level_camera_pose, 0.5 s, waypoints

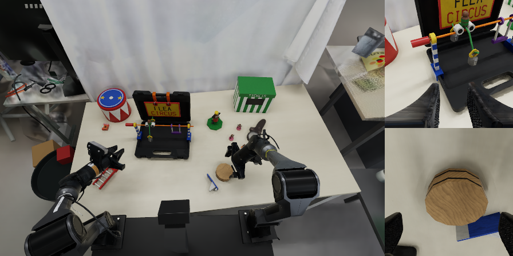R 174 870 355, -33 94 0, 9 3 -100, 97. L -313 768 384, 37 47 80, 91 0 -42, 28. Camera 950, 0 84 54, 100 0 0
R544718339467594500509503400097 L422692346537547580591500458028

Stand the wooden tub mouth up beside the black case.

R543719338466594497509500400098 L422692346538547580590500457029
